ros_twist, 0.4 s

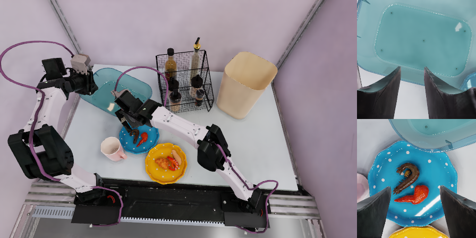R 306 193 124, 46 45 -77, 70 -72 0, 66. L 431 386 206, 78 -20 -59, -24 -97 1, 30. Camera -114 -8 864, 51 0 -86, 4 -100 2

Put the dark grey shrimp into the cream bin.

right_twist: {linear: {x: 0.000, y: 0.004, z: -0.012}, angular: {x: 0.01, y: 0.00, z: 0.00}}
right_gripper: {position: 0.067}
left_twist: {linear: {x: 0.000, y: 0.000, z: 0.000}, angular: {x: 0.00, y: 0.00, z: 0.00}}
left_gripper: {position: 0.029}
